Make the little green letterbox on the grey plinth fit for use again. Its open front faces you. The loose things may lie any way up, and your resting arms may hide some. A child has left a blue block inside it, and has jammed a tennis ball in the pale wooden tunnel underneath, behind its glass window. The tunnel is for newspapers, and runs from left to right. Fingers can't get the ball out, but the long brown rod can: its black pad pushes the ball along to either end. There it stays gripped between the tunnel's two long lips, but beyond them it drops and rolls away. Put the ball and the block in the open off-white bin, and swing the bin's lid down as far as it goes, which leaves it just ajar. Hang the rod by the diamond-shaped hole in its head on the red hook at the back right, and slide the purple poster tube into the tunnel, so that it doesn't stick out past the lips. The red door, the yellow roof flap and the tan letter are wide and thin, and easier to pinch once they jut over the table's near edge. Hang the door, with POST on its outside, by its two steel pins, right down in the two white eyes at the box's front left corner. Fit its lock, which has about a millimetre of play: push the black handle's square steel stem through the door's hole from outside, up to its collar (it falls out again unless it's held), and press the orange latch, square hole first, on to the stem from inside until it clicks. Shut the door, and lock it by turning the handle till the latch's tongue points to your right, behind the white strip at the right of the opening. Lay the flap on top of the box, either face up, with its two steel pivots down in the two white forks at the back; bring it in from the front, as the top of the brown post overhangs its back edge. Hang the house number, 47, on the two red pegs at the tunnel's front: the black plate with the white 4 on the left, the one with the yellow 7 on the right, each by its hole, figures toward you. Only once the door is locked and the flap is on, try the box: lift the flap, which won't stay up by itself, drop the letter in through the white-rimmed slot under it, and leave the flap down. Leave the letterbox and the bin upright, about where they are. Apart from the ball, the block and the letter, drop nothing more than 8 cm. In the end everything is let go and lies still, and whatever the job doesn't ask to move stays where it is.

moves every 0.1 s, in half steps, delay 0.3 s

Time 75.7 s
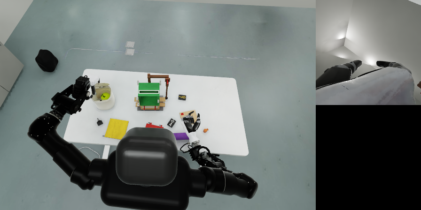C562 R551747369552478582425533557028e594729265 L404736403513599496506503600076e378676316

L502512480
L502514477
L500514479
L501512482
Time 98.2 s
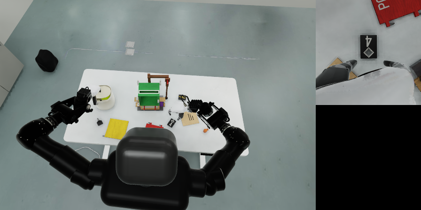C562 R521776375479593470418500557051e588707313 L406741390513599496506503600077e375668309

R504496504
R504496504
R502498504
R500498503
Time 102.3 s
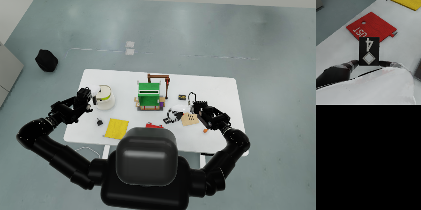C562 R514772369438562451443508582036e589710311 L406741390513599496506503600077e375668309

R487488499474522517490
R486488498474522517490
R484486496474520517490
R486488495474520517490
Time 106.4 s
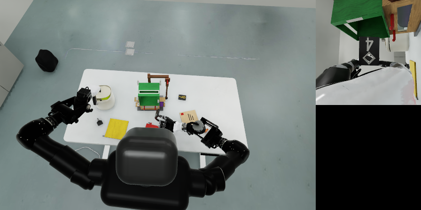C562 R493759367425467558461592502036e590721302 L406741390513599496506503600077e375668309

R483504501471514520490
R480504501471514520490
R480504501471516520490
R482506502471516520490
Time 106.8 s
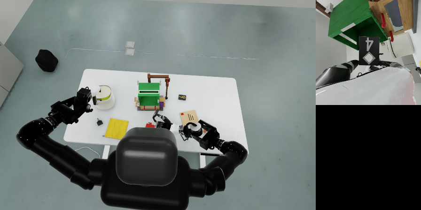C562 R490759368437472573448584488036e589723301 L406741390513599496506503600077e375668309

R482508502473516521490
R480506504474516522490
R480508504474516522490
R482510505474516522490
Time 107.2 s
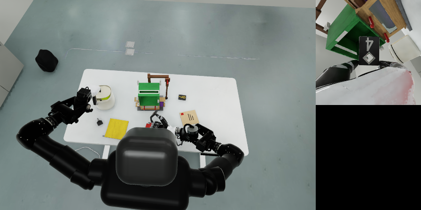C562 R486759369450480585434572478036e586728299 L406741390513599496506503600077e375668309

R480510507474518522490
R481510509476518524490
R479510508476518524490
R482512508474518522490
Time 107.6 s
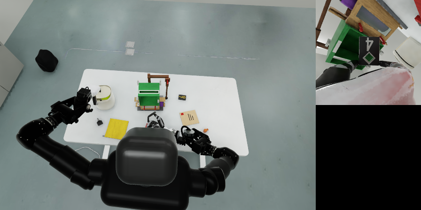C562 R483761371464491593421556475036e582734297 L406741390513599496506503600077e375668309

R481510509476518524490
R481510512476520524490
R479512511476520524490
R479512511476518524490
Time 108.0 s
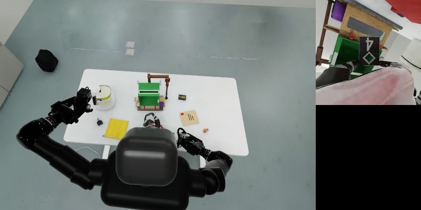C562 R479763373478503597410537478036e575741294 L406741390513599496506503600077e375668309

R482512511478518521490
R482508511481518518490
R487504505488510510490
R490504505491508510490e488502508
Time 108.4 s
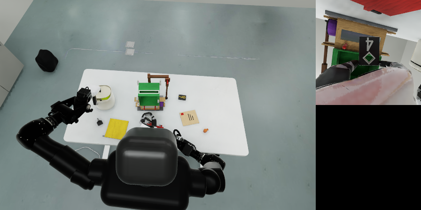C562 R476765376490518598403518487036e567746291 L406741390513599496506503600077e375668309

R492506509486510512490e485502508
R487502505492506509490
R490502505493508507490
R493508505489510509490
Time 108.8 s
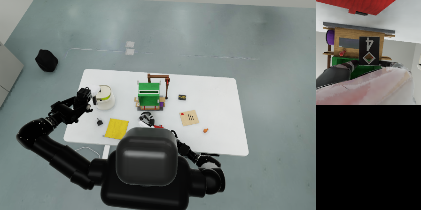C562 R474766378497527596400508495036e562748290 L406741390513599496506503600077e375668309

R492506503489508509490e491498510
R493506502490506508490e496496516
R496500502
hold
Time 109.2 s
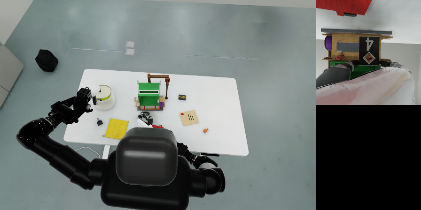C562 R472767379501534594400502501036e559749290 L406741390513599496506503600077e375668309

hold
hold
R496496502
R496492504501502499490
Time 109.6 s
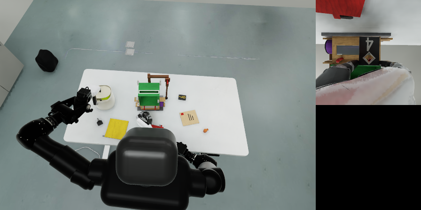C562 R472768379502537593400500502036e558748292 L406741390513599496506503600077e375668309

R497490506
R496490504501502499490
R497490506e504490522
R496492507e507488525
R499492510
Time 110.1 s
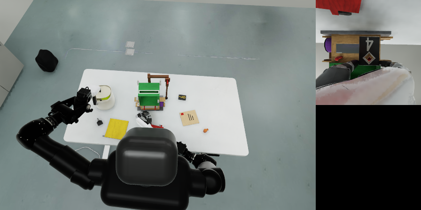C562 R472767380504536593400501504036e558748293 L406741390513599496506503600078e375668309

R502498510
R502500510
R502500513
R500498511e502490521
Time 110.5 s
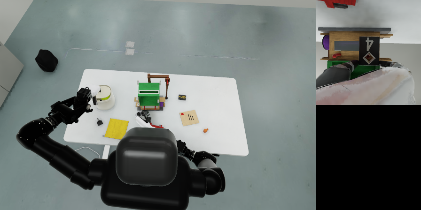C562 R471765381504536593400501504036e558747296 L406741390513599496506503600078e375668309

R500498511e504488522
R502498513
R503500511
R500500511
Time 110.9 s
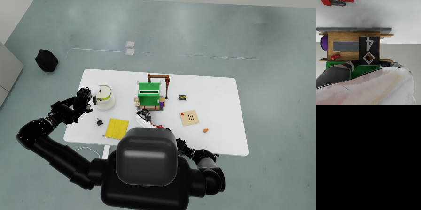C562 R471766383504537593400500504036e558746298 L406741390513599496506503600078e375668309

R500498511
R500498511
R500498511e501488520
R499500510e502486521
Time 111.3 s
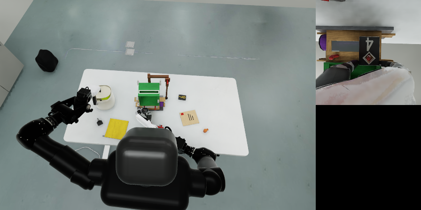C562 R471766385504536593400501504036e558744300 L406741390513599496506503600078e375668309

R500500511
R503504511
R500506508
R499502504
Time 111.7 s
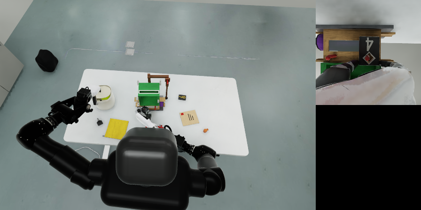C562 R471766387504536593400501504036e558743303 L406741390513599496506503600078e375668309

hold
hold
hold
R500498500501500499518
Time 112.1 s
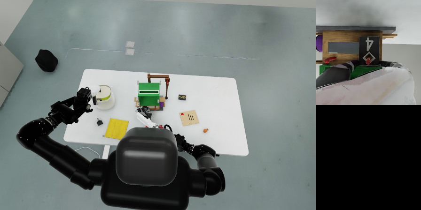C562 R471767388504536593400501504036e558743304 L406741390513599496506503600078e375668309

R500498500501500499518
R500500500500500500509
hold
hold
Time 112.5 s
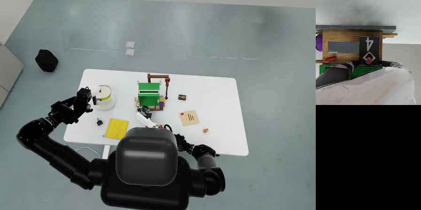C562 R471767389504536593400501504040e558743304 L406741390513599496506503600078e375668309

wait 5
R500496476
R499492450
R512498446493502496500
R529506453484502491500
R550516469475506488500
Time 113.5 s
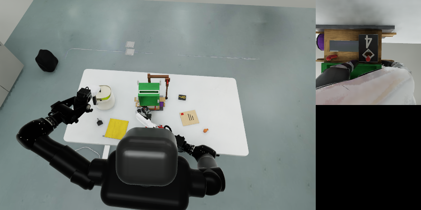C562 R471766385504536593400501504044e559743303 L406741390513599496506503600078e375668309

R564526486471510484500
R542514498484508491500
R543506507490508493523
R560516509483512492523
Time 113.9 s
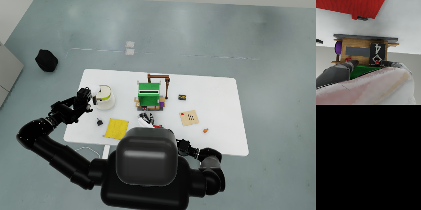C562 R478769377510549587401509507044e565743300 L406741390513599496506503600078e375668309

R563514511485512492511
R563512514493510496500
R569512517496510499500
R573514518497510500500
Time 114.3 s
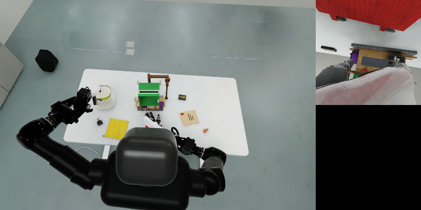C562 R488772377519558579402516512064e570740299 L406741390513599496506503600078e375668309

R572510519504506504500e529504456
R573508524510504507500e529506448
R576516521509506508500
R572514528509504508500
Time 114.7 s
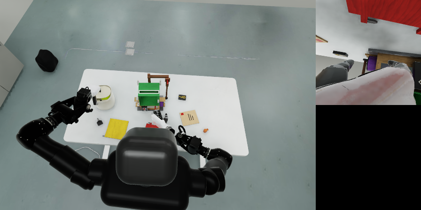C562 R501774381523560577403516517065e576739296 L406741390513599496506503600078e375668309

R571512535508502510500
R567508537508502510500
R561508543503500506500e500502494
R557510550499498504500e492504506
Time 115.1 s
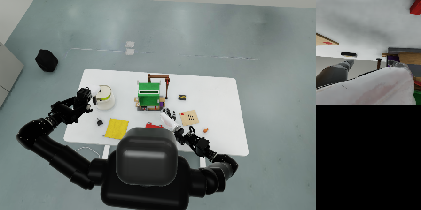C562 R514776386519556581402507519065e581739289 L406741390513599496506503600078e375668309

R541506538
R534500537494502503500
R530496538493500505500
R530494535496500502500e484506515
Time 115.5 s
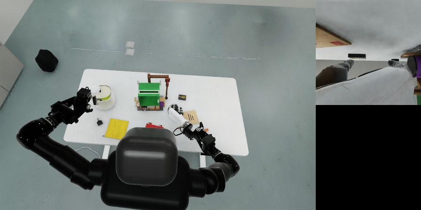C562 R525778395516556582402502518065e582738289 L406741390513599496506503600078e375668309

R525496529494500500500e481510509
R518500522493500505500
R516498521494500503500
R514496518
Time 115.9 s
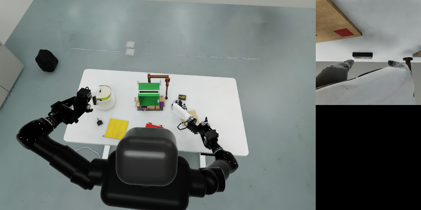C562 R531778401515560579402501517065e581737293 L406741390513599496506503600078e375668309

R508496512497500500500e483510504
R506498511e480514501
R506502511497502503500
R509504511
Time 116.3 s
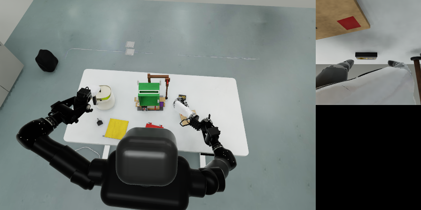C562 R534777405514563577401500517065e579737295 L406741390513599496506503600078e375668309

R509500514497500500500
R505498510
R502496507
Re490506499
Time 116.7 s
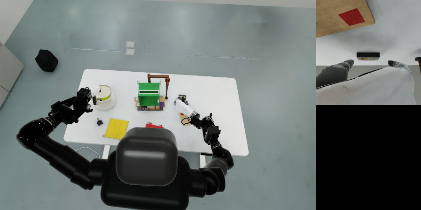C562 R536778407513564575402500517065e577738296 L406741390513599496506503600078e375668309

Re491508498
hold
hold
hold
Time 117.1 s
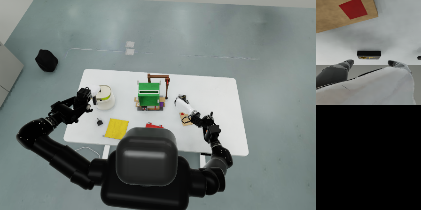C562 R536778408513565575401500517065e576738297 L406741390513599496506503600078e375668309

hold
hold
R506508511499500501500
R509514519
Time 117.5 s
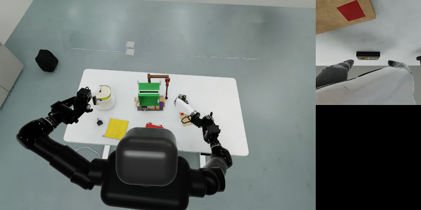C562 R536778408513565575402500517065e575739297 L406741390513599496506503600078e375668309

R507508520499502501500
R499506516
R496508516
R498508514
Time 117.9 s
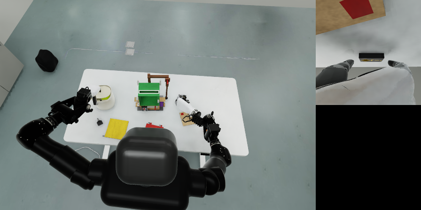C562 R538780410513566574402500518065e574738300 L406741390513599496506503600078e375668309

R496506510
R496506510
R496508510
R498508511
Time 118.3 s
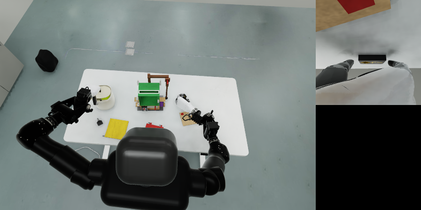C562 R539782413514566574402499519065e572737303 L406741390513599496506503600078e375668309

R496504507
R494498503500498500468
R496498502500498500468
R497500500500500500488
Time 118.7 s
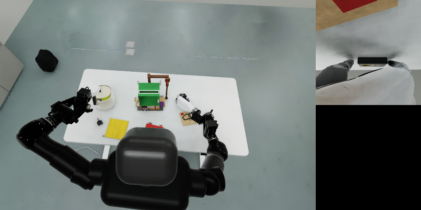C562 R539783415514566574402499519065e571736305 L406741390513599496506503600078e375668309

R497500500500500500488
R496500499500500500488
hold
hold
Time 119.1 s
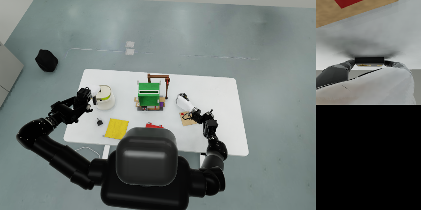C562 R539783415513566574402499518053e571736306 L406741390513599496506503600078e375668309

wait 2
R499474499501498499490
R497450497501498496490
R494458492505492483490
R485480481509484473490
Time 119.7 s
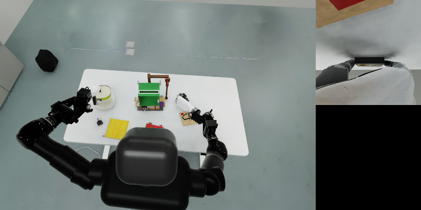C562 R538783415513566574402500518053e571736305 L406741390513599496506503600078e375668309

R479490473508482467490
R480490471508482467490
R477490471510482468490
R479492470508482467490
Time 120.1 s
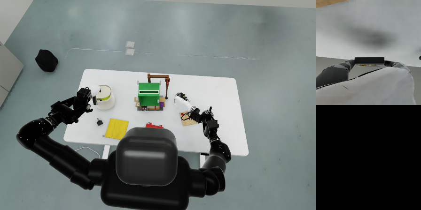C562 R535776412516561578401513510053e575735303 L406741390513599496506503600078e375668309

R477490468508480467490e528480496
R479488470510480468490e530474500
R480486471511478467490
R476486470511478470490
